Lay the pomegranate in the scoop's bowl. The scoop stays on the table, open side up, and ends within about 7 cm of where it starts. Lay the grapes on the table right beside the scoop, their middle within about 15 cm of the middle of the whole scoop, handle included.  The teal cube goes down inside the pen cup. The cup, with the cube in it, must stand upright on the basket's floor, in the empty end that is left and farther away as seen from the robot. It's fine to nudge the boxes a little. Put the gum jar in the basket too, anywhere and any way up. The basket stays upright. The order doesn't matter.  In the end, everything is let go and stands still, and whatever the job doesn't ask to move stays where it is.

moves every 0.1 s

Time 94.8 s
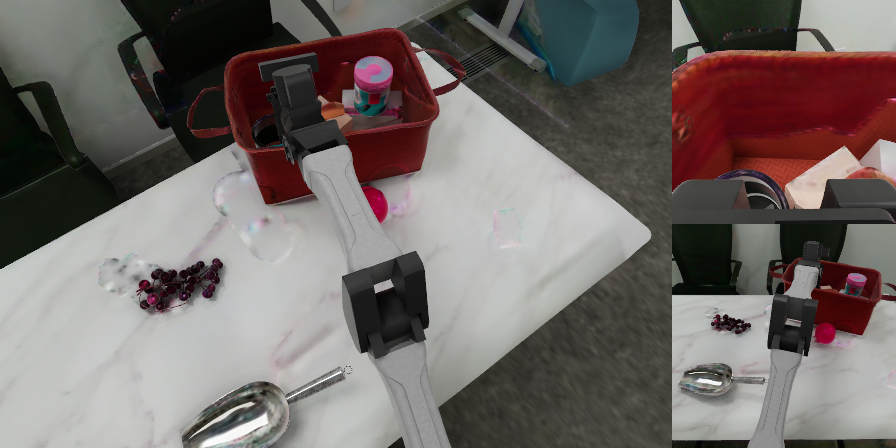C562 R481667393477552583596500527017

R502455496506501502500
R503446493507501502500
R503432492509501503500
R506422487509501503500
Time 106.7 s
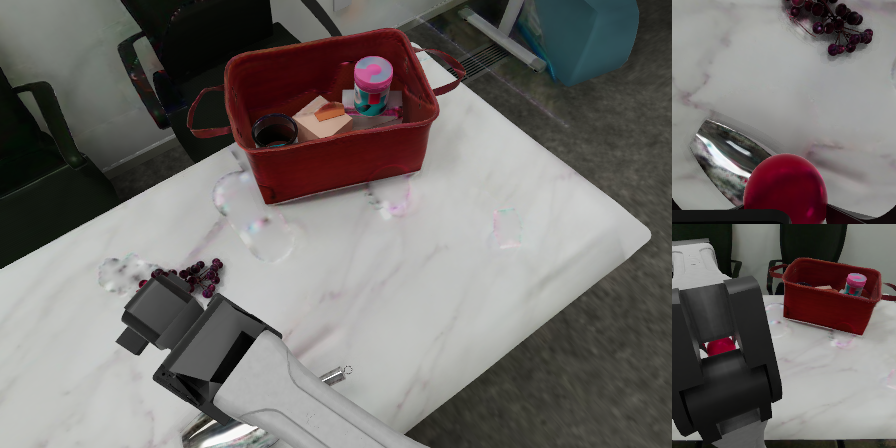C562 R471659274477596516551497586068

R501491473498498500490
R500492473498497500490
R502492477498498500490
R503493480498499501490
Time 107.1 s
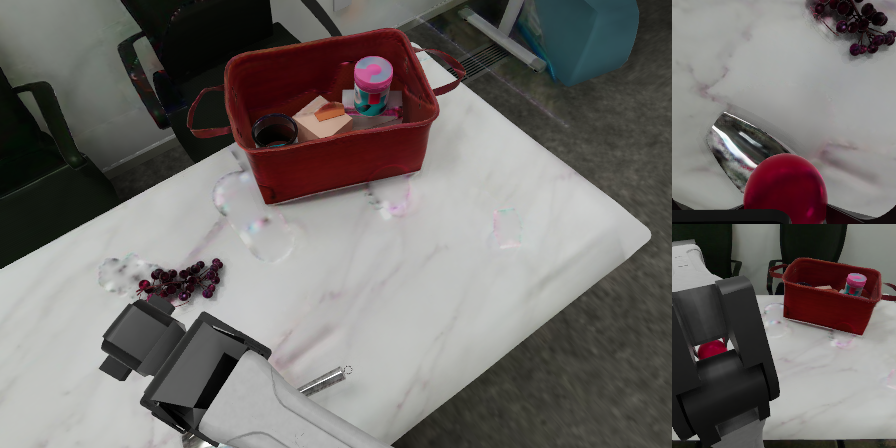C562 R469659268477596514546498589068

R503493482498499501490
R503494483498499501490
R503495483498499500490
R503496483497499500490
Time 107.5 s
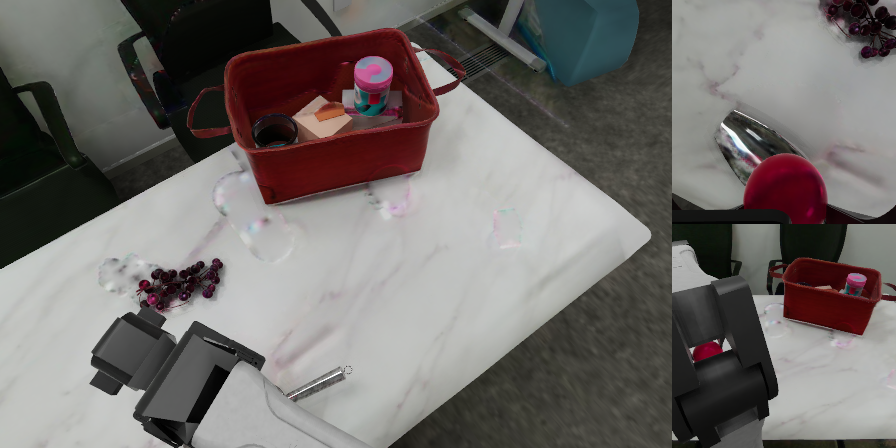C562 R467659265477596513543498590068

R504496485
R506496487
R506496489
R507496490
R507496490
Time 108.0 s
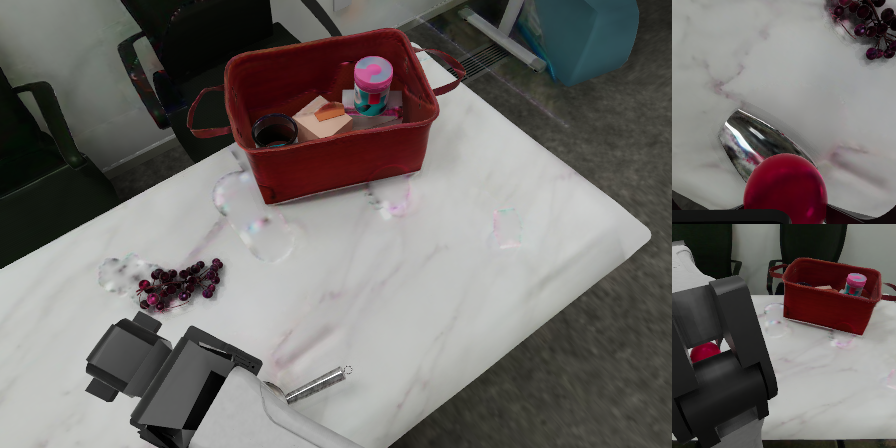C562 R467659264477596513542498591068

R507496490
R506496490
R505496492
R504497495
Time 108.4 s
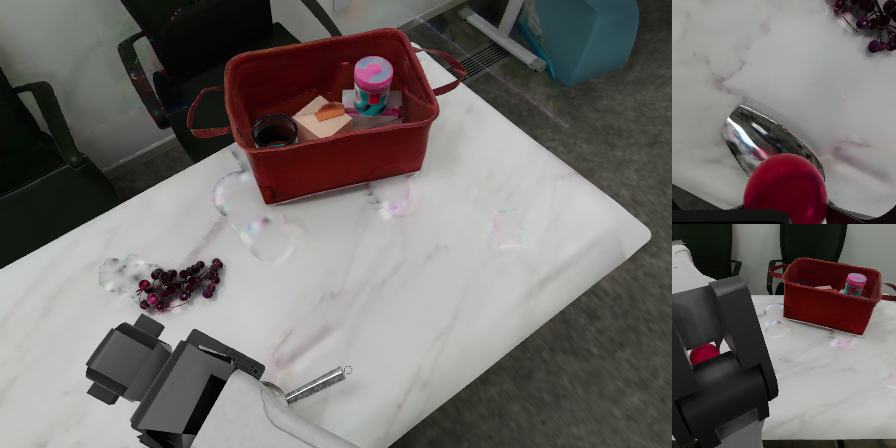C562 R468658263478597512544498590068

R503498497
R502500498
R500502499
hold
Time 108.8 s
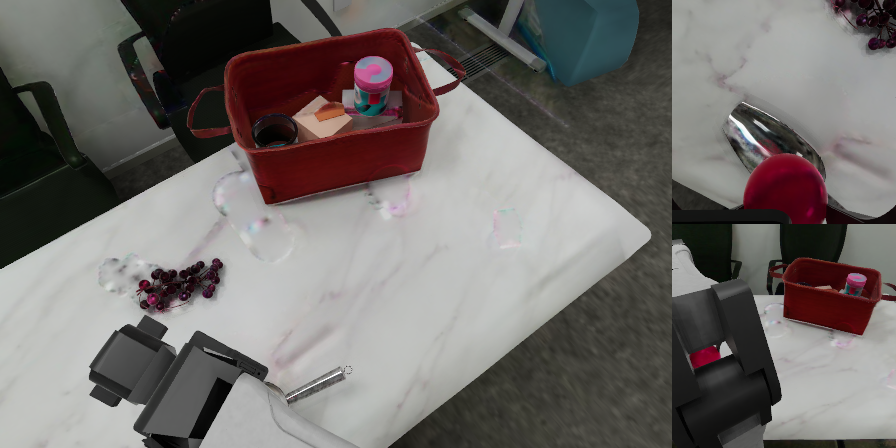C562 R469658262478597512544499590068

hold
hold
hold
hold
R499512499
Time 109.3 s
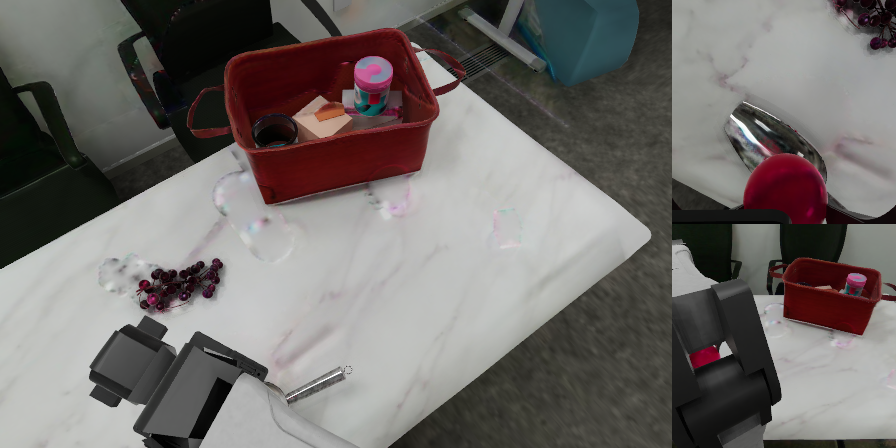C562 R469658262478597511544500590068

R498523498500499500490
R496530498
R490529501501499504490
R485525504502499507490
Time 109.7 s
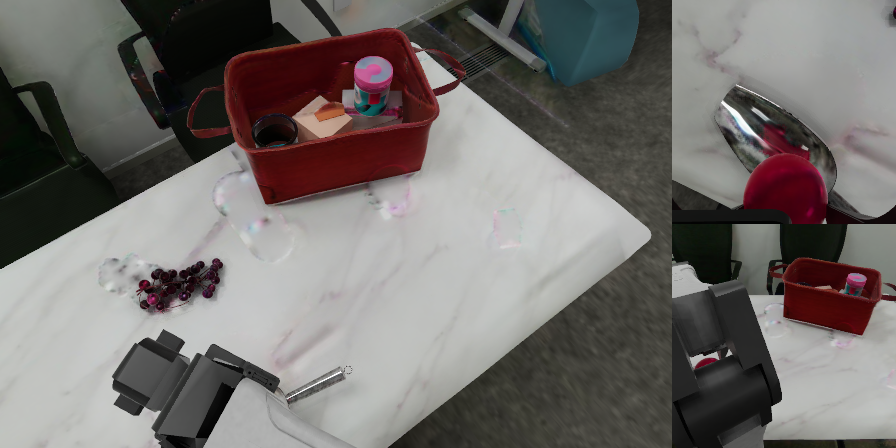C562 R473668260483598508543500590068

R483521506503499507490
R483514506503499507490
R483511507504499507490
R485511506503499506490
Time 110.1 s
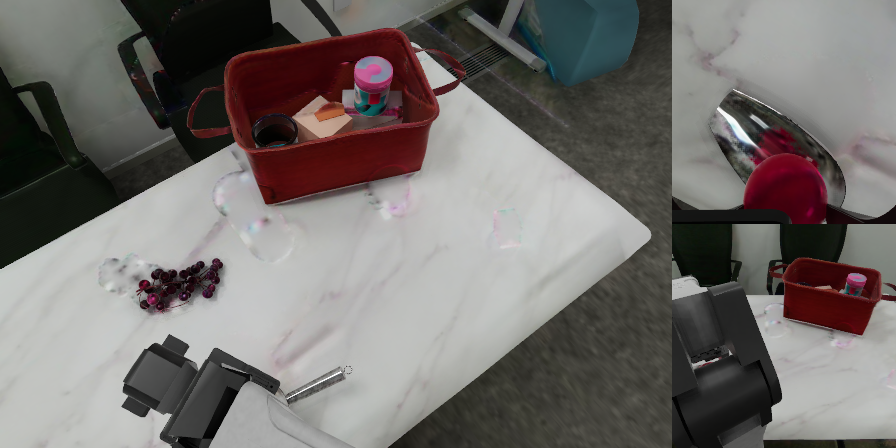C562 R472673260481598509543500590068

R487512505503499505490
R488511505502499504490
R488511505502499504490
R489509504502499504490
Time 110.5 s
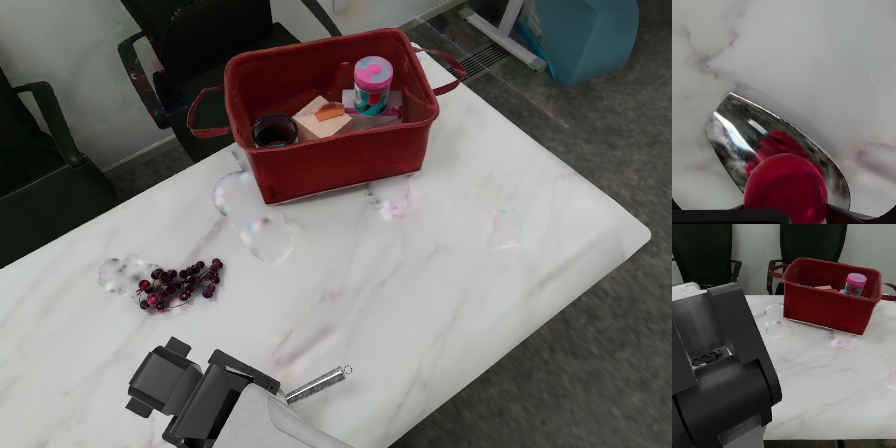C562 R471676260479597509543501590068

R490511504502499503490
R490511504502499503490
R490509503
R491507503
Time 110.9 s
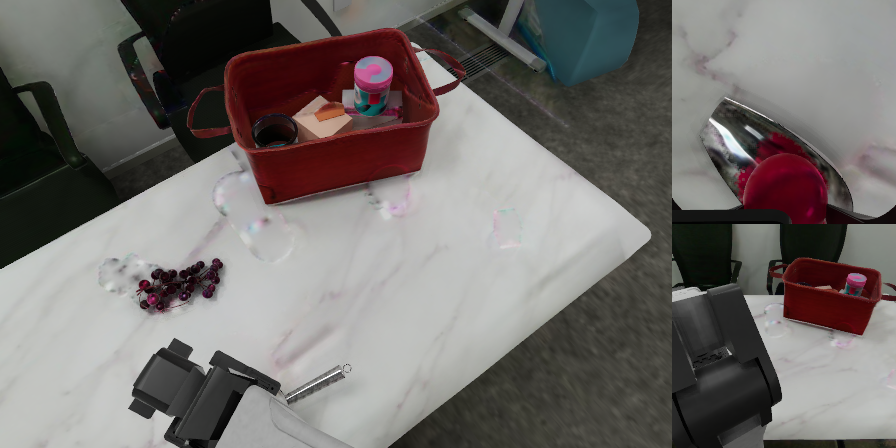C562 R471678260478597510543501590068

R491505503
R492504503
R492504503
R492504503
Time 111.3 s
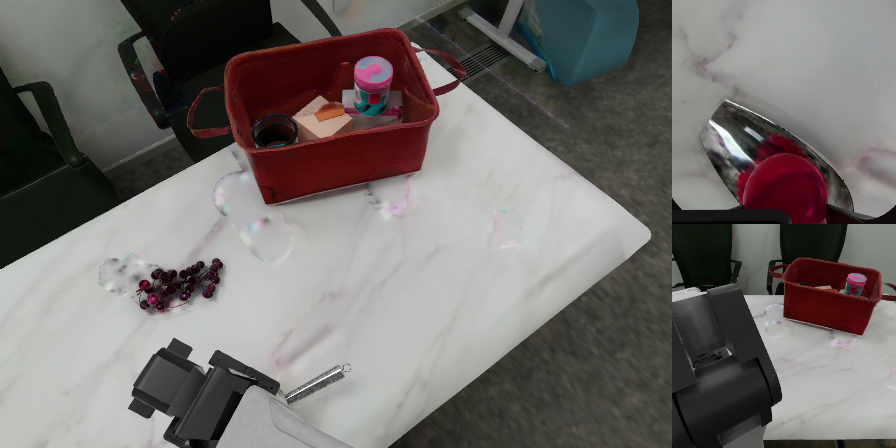C562 R470678261477597510543501590068

R493504502
R495504502
R498504501
R500502501
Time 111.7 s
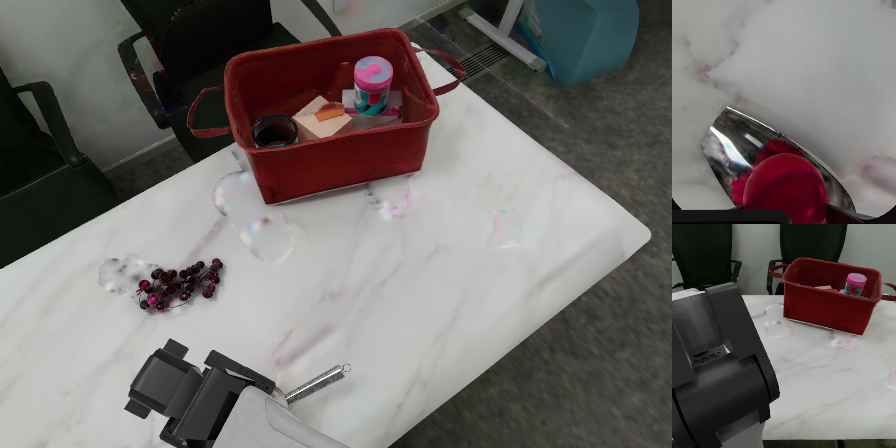C562 R468679261476597511543501590068

hold
hold
hold
R501500500500500499514
R501500500500500499507
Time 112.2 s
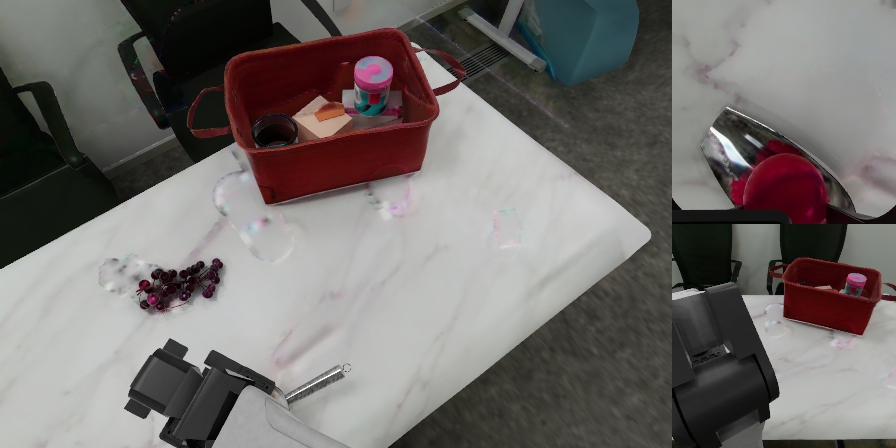C562 R468679261476597511543500590069

R501500500500500499507
hold
hold
hold
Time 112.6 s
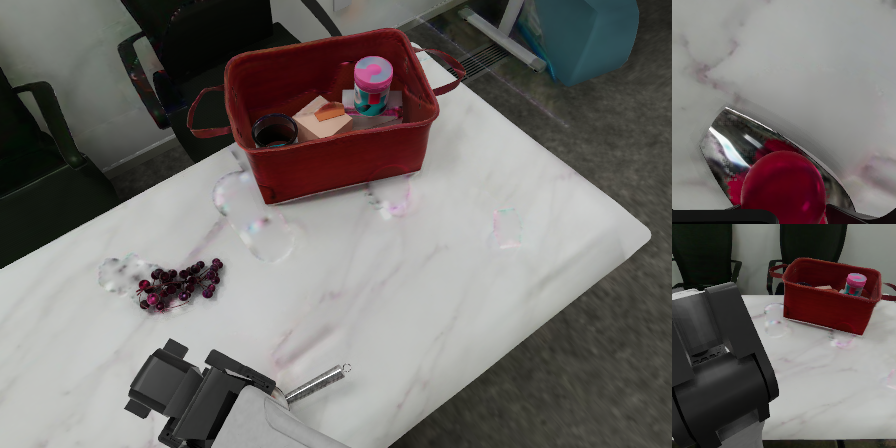C562 R468679261476597511543500590074

hold
R501488500
R502478499
R502465500
R500456502
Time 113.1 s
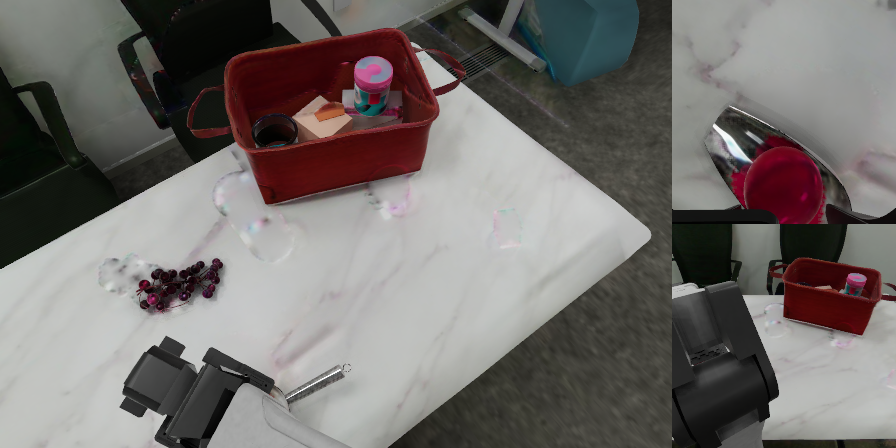C562 R468675261477597510543500590074

R498455509501497502500
R498457514501495502500
R496467523501493502500
R494477531501492502500
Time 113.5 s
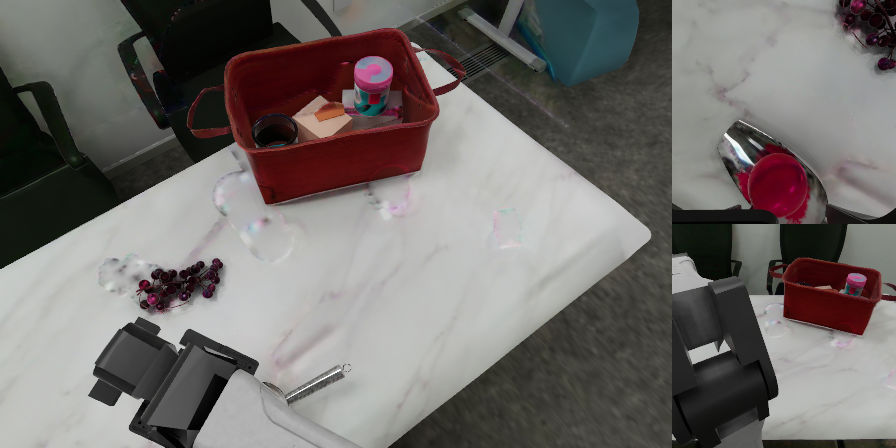C562 R464663266472595512539499592074

R492489536500492501500
R490495537500491501500
R487496537501490503500
R484495538501490504500
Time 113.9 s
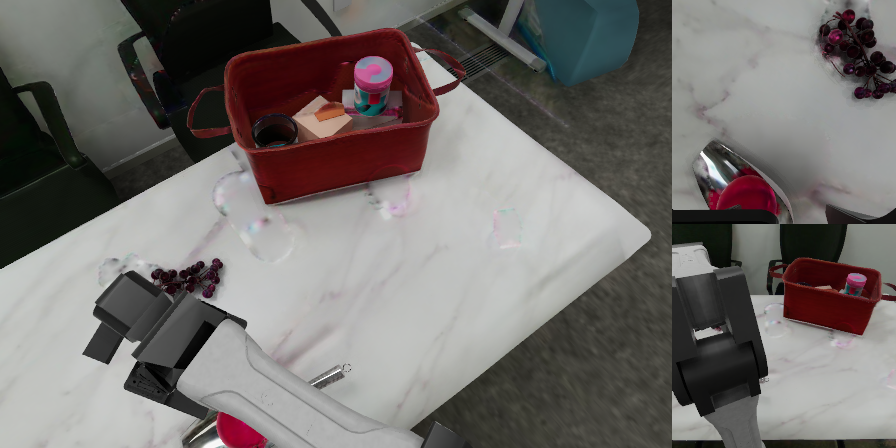C562 R460663278470595512533499595074

R483495539502490505500
R481495541502491506500
R482497540503491507500
R481497541503491507500
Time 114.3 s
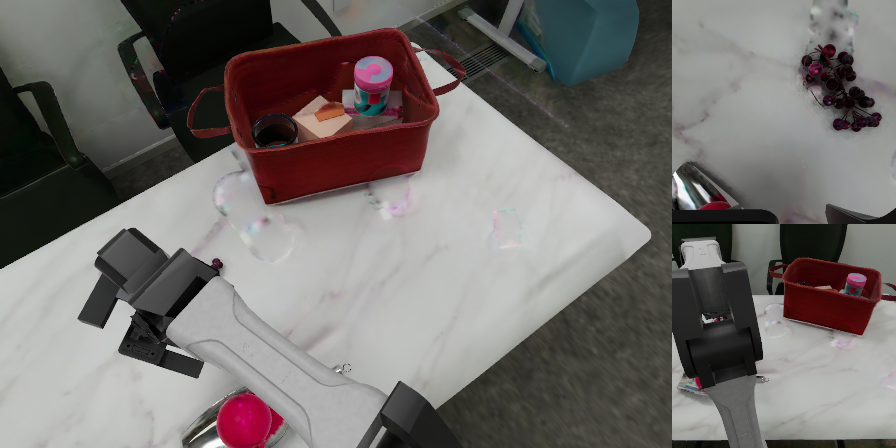C562 R454664290466593511526498597074

R480498542504491508500
R478498544504491509500
R478499544505492509500
R477499546506492510500
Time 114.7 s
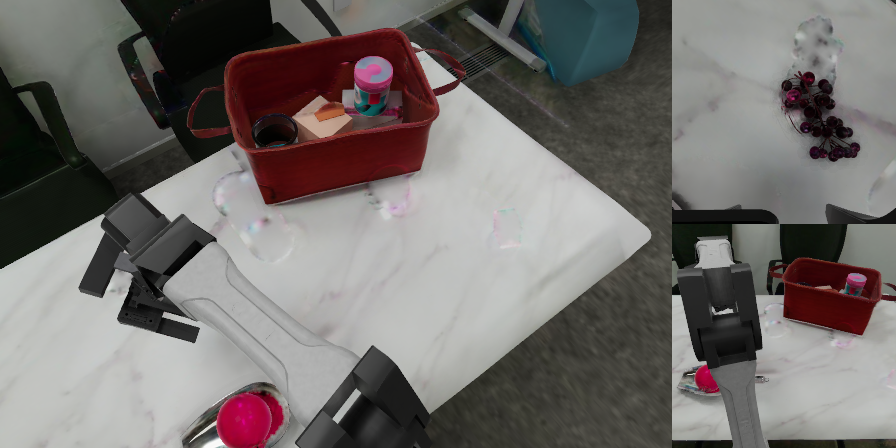C562 R448666302461591510519497598074

R477500545506492510500
R477500544506491511500
R482497533505493509500
R484497529505494508500
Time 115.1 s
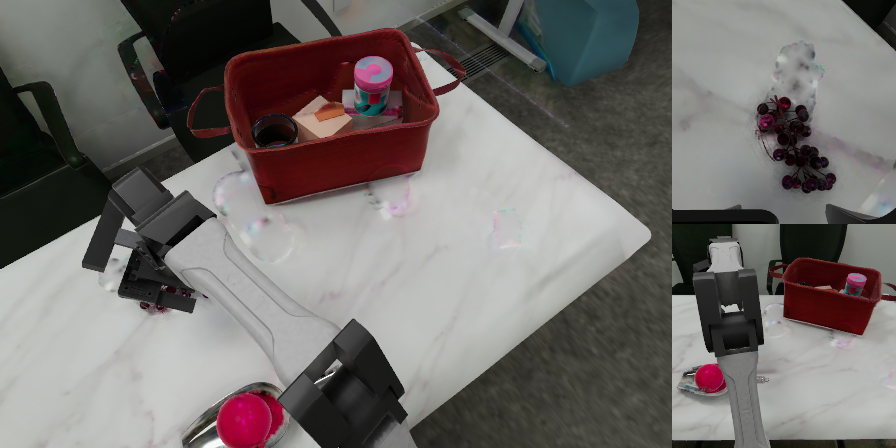C562 R443669313455589510514495599074

R485497526505494508500
R485497525504495508500
R488499524504496507500
R490499522503496506500
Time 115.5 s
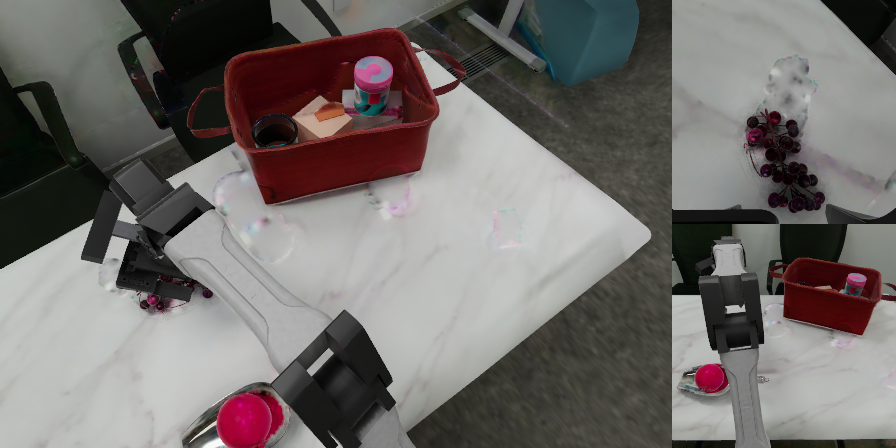C562 R439670317451587510509494599074

R491498520503497506500
R492497518503497506500
R494498515503497505500
R493498516503497505500
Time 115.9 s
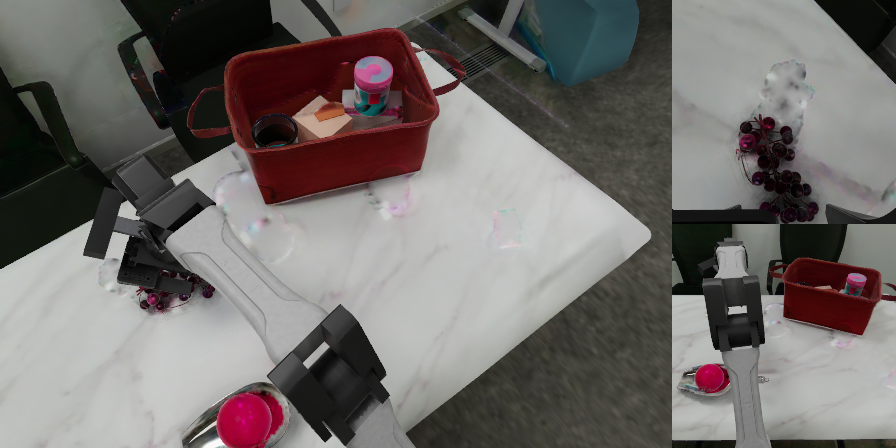C562 R438672320449586509507493600074

R492498517503497505500
R493497516503498505500
R496496513502499504500
R498495511502499504500
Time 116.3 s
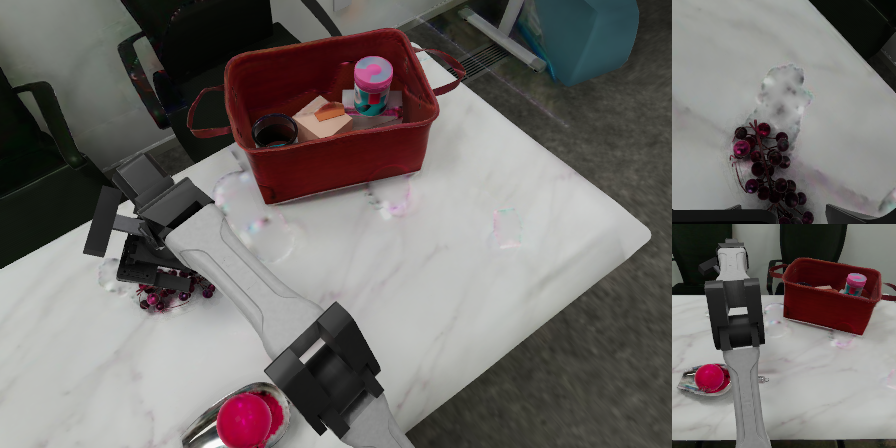C562 R436673321448585509505493600074

R498495511502500504500
R499495510502500503500
R499495510502500503500
R499495510502500503500
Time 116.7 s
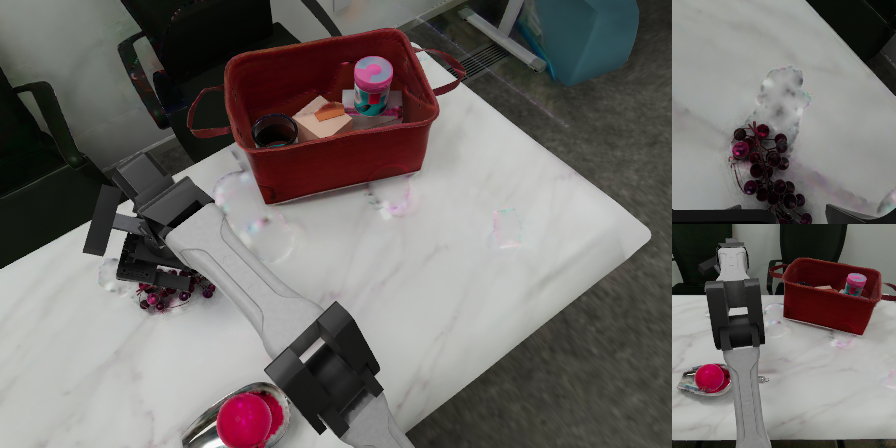C562 R436672322447584509505492600074

R500495509502500503500
R499496506
R498498503
R498498500
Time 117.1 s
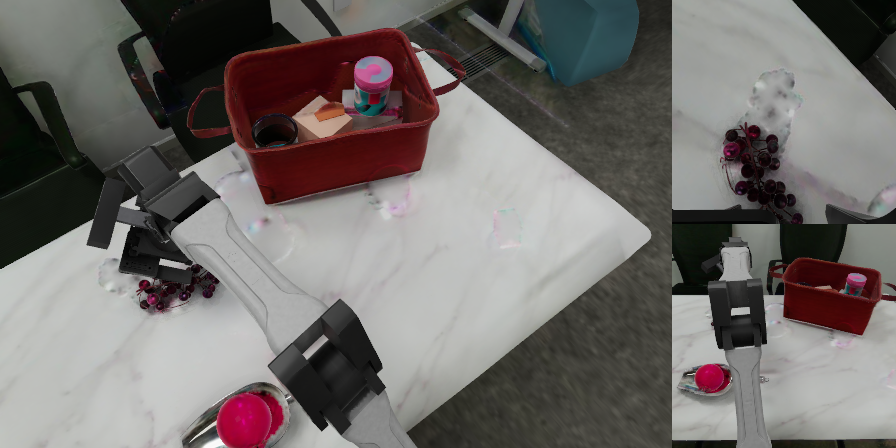C562 R436671324445583511505491599074

R498499499
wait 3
R494510492498498498500
R488520486497496497500
R488531484496496495500
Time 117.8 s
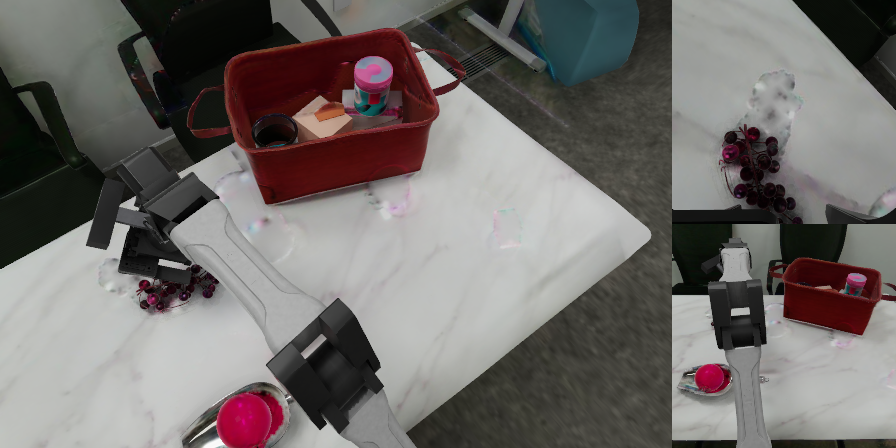C562 R435673324445583510504492600074

R489536483495496494500
R492530485495497495500
R498526491496498495500
R501520495497499496500
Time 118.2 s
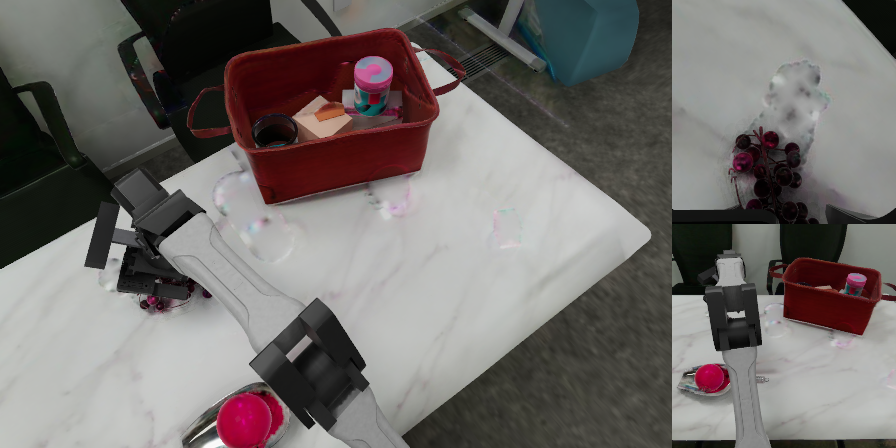C562 R432683320449586504501496600074

R502517497497500496500
R502513497498500497500
R503511497498500497500
R504511496498500497500
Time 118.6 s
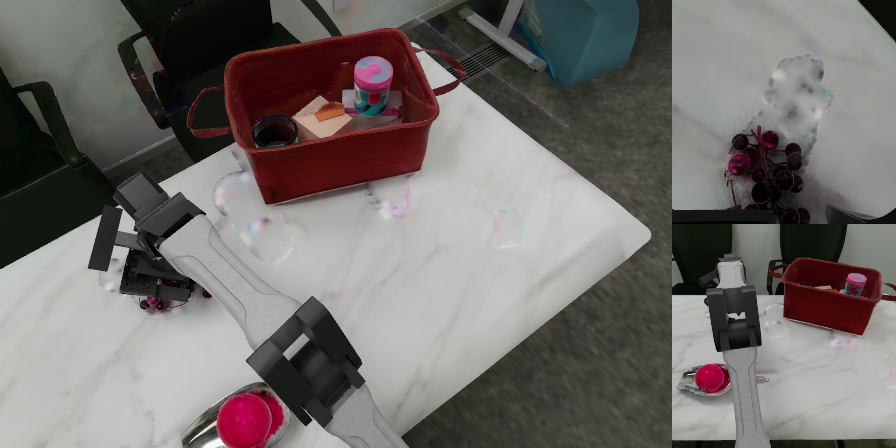C562 R432685320450587503501497600074

R504513495497500497500
R504516495497500496500
R505519495497500496500
R504517495497500496500
R504512495497500497500
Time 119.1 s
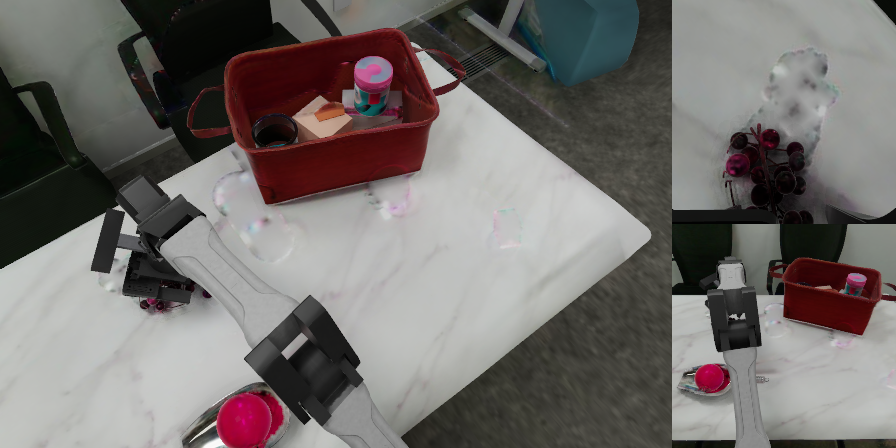C562 R432688320451587502500498600074

R504510496498500497500
R504508496498500497500
R503507496498500497500
R503507496498500497500
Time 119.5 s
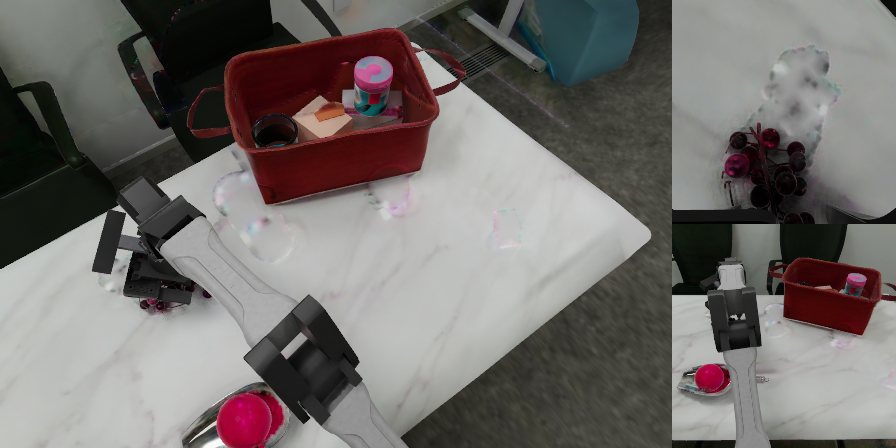C562 R432689320452587501500499600074

R503506496
R504503495
R503500496
R503499497
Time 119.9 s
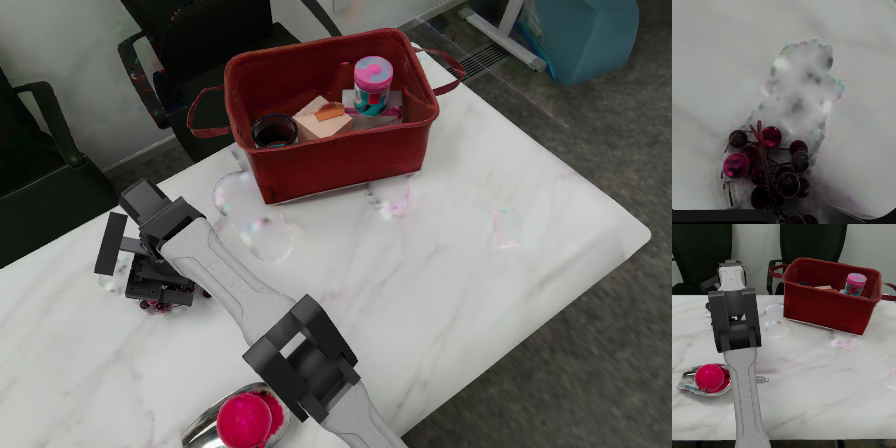C562 R433691319453588500500500600074

R502499497
R501498499
R500498500
R500498500
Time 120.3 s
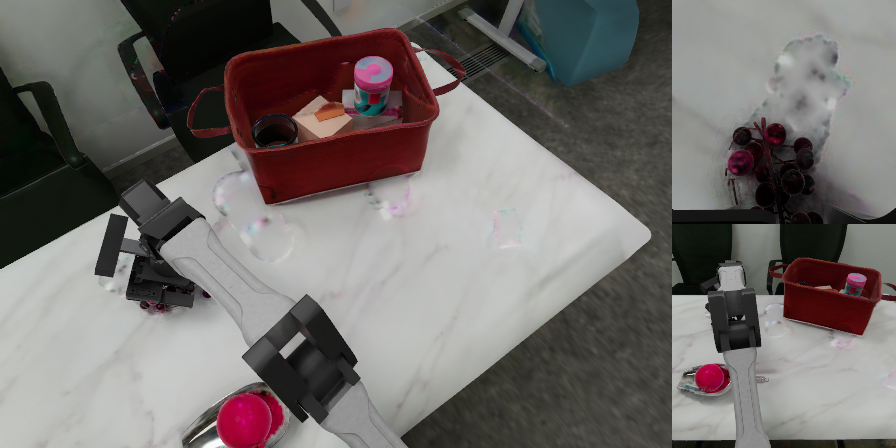C562 R433691319454589499500501600074

R500498501
R500498502
R500498502
R500498502
R500498502
R500498501
R500498501
R500498501501500501460
R500499501501500501460
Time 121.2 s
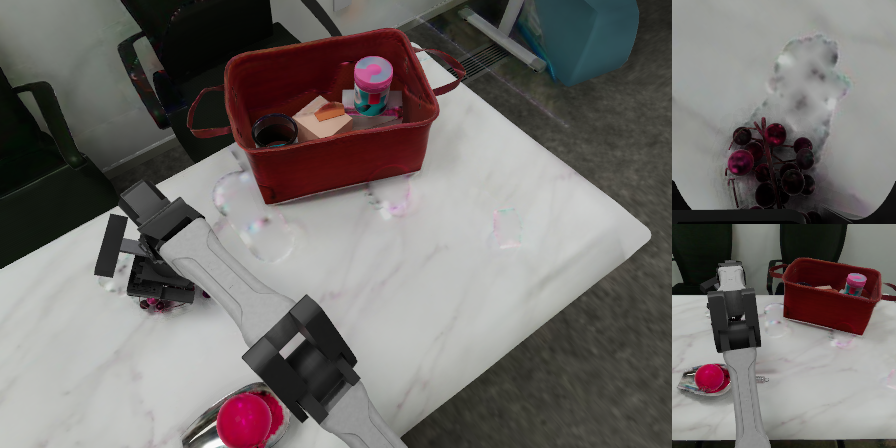C562 R433691319454589499500501600058

R500499501501500501460
R500499501501500501460
R500499501501500501460
R500499501501500501460
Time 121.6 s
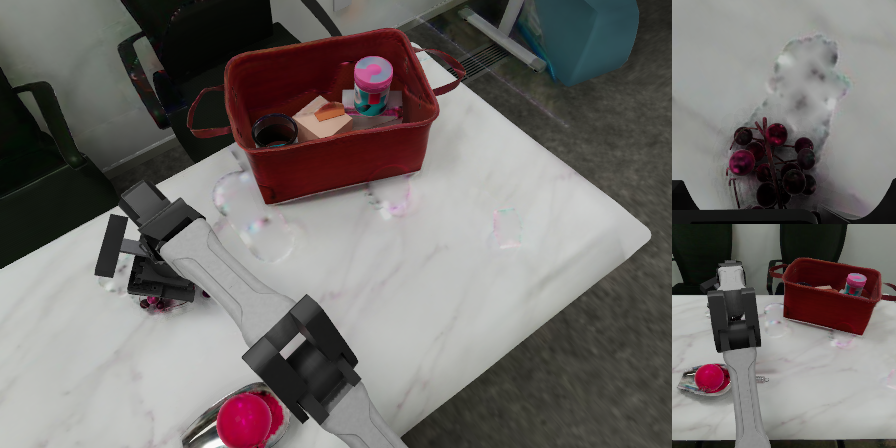C562 R433691319454589500500500600055

R500489501502500502490
R500480501503500503490
R506473497503501503490
R509467495504501504490
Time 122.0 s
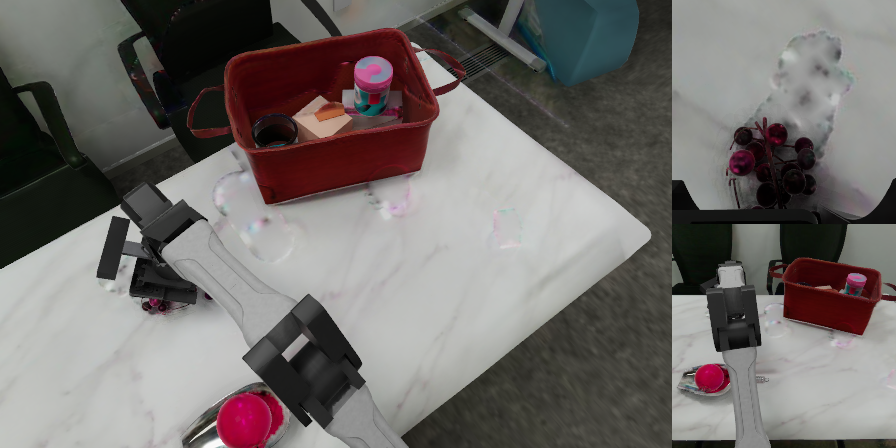C562 R436690317454589499500501600055

R514464492504501504490
R516463493504500505490
R519469491503500504490
R522476489502500503490
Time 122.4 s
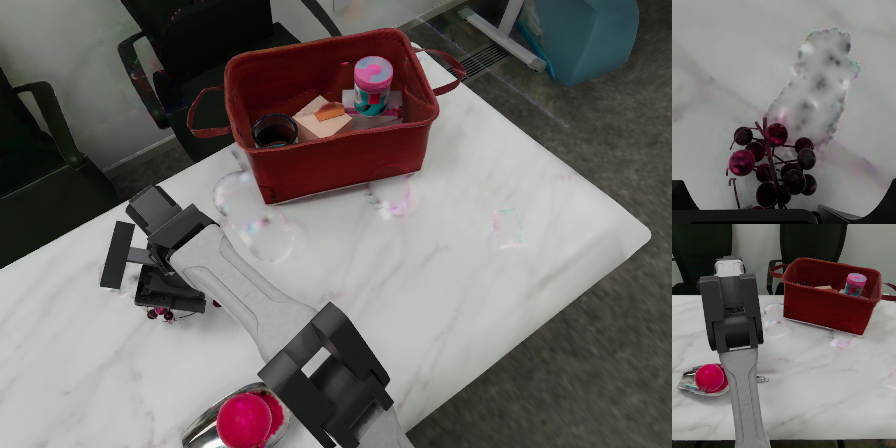C562 R442682311454589500500500600055

R526483487
R529485486501500502490
R530486486
R529485487502500503490
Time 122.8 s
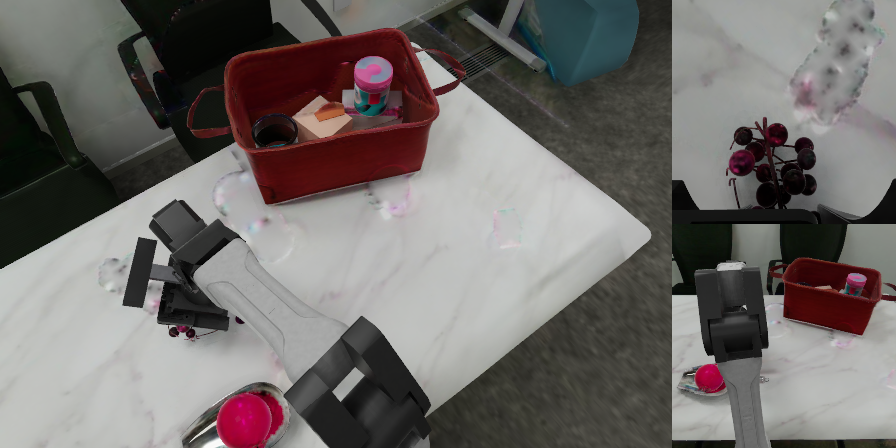C562 R453681303457590498500502600055

R529486486502500504490
R527487487502500504490
R517489493502500504490
R513491495502500505490
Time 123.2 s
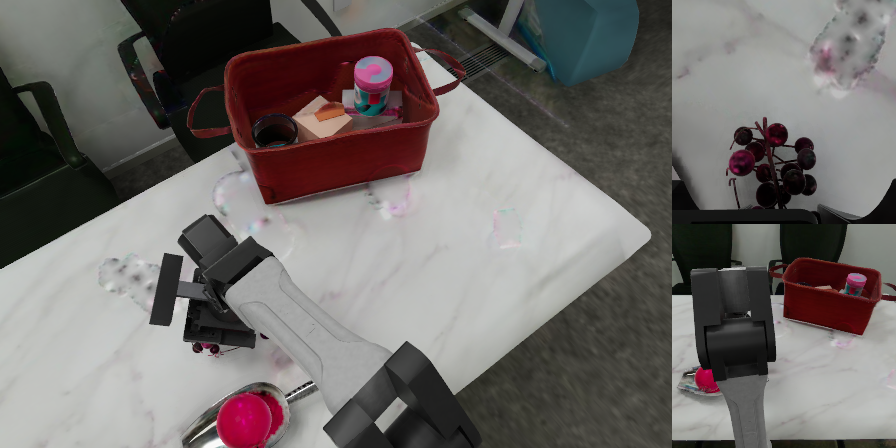C562 R463680297457590498500502600055

R511493496502500505490
R513495494501500504490
R511494495501500504490
R507494497501500505490
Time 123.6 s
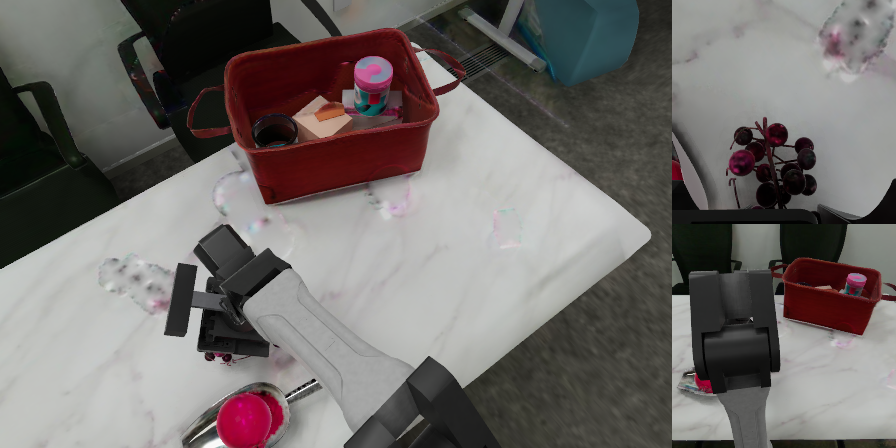C562 R468680294458591499500501600055

R505494498501500505490
R504494499501500505490
R503495500501500505490
R502495499501500505490
